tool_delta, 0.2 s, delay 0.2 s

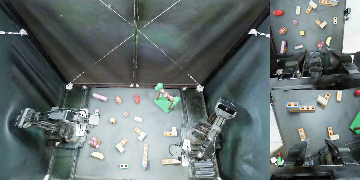R 283 1078 100, -43 88 23, 19 -16 97, 52. L -248 927 220, 33 94 -1, -1 0 -100, 62. Camera 1241, 1 89 45, 100 -2 0

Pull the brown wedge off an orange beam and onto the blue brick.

R427448523523533490500 L500500500500500500500
